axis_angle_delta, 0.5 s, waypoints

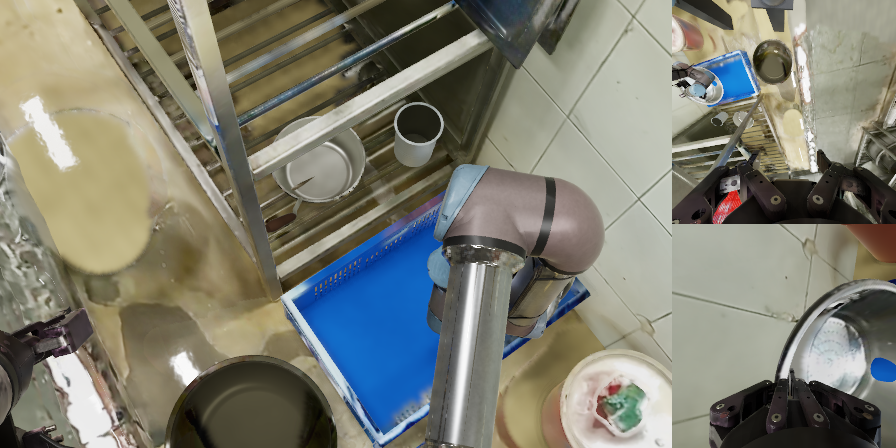R 528 -530 312, 27 -81 -52, -26 46 -85, 4. L 381 284 984, 49 2 -87, -3 100 0, 87. Camera 142 26 1682, 34 -11 -93, -30 -95 0

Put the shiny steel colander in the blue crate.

right position: 0.1 0.0 -0.2; rotation: -0.58 -0.81 0.00 0.7; gripper: 3.0
